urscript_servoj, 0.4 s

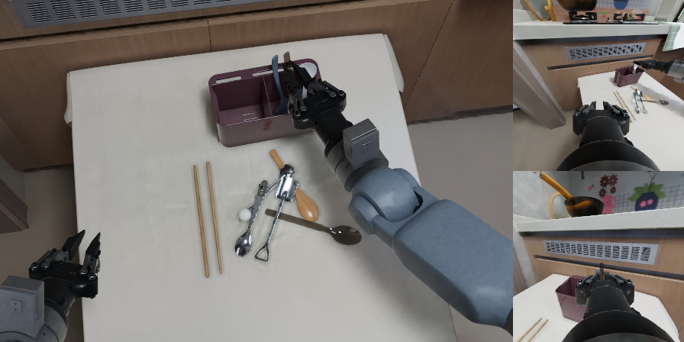R joints -40 72 -19 58 32 16 11, 647 -69 150, 92 32 -24, 33 -94 0, 11. L joints 17 -16 75 -111 -70 -14 -28, 397 264 176, 73 -23 -65, -30 -95 0, 22. Camera 106 60 1154, 34 -5 -94, -14 -99 0
servoj([-0.6965, 1.2580, -0.3287, 1.0124, 0.5624, 0.2821, 0.1880]) # right
rq_move(228) # right
servoj([0.2916, -0.2756, 1.3115, -1.9346, -1.2211, -0.2504, -0.4974]) # left
rq_move(201) # left

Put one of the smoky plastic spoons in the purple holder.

servoj([-0.6946, 1.2583, -0.3286, 1.0135, 0.5628, 0.2794, 0.1884]) # right
rq_move(202) # right
rq_move(202) # left
